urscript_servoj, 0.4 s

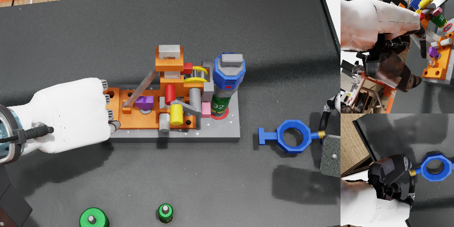R joints -15 -52 17 12 -20 9 23, 327 -237 46, 6 34 -94, 99 -16 0, 11, tips 10 90 181, 0 117 180, -11 82 116, -28 85 117, -46 87 119. L joints -53 49 -17 21 93 -72 9, 360 124 131, 40 5 -92, -4 100 4, 41, tips 6 -74 186, -4 -132 182, -16 -83 118, -33 -83 117, -51 -87 118. Camera 94 36 769, 39 -5 -92, -14 -99 0
servoj([-0.2591, -0.8995, 0.2944, 0.2067, -0.3569, 0.1658, 0.3933]) # right
rq_move(226) # right
set_thumb([0.010, 0.090, 0.181]) # right
set_index([0.000, 0.117, 0.180]) # right
set_middle([-0.011, 0.082, 0.116]) # right
set_ring([-0.028, 0.085, 0.117]) # right
set_little([-0.046, 0.087, 0.119]) # right
servoj([-0.9207, 0.8540, -0.3006, 0.3738, 1.6274, -1.2573, 0.1548]) # left
rq_move(148) # left
set_thumb([0.006, -0.074, 0.186]) # left
set_index([-0.004, -0.132, 0.182]) # left
set_middle([-0.016, -0.083, 0.118]) # left
set_ring([-0.033, -0.083, 0.117]) # left
set_little([-0.051, -0.087, 0.118]) # left

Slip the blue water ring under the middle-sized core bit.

servoj([-0.2301, -0.8407, 0.2795, 0.0406, -0.3092, 0.2333, 0.3877]) # right
rq_move(255) # right
rq_move(135) # left
set_index([-0.004, -0.132, 0.181]) # left
